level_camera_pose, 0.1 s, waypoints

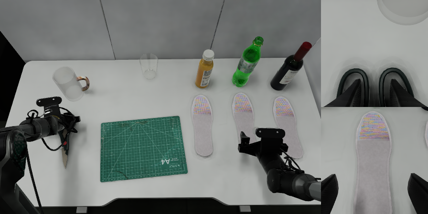R 309 768 291, 1 60 80, 100 -1 0, 76. L -369 842 384, -11 86 50, 98 1 19, 31. Camera 855, -1 89 46, 100 1 0
R577692323501560580600499500076 L408710346489586550598501519031

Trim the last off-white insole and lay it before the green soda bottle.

R577692323500561580600500500077 L408711345489586550598501519030
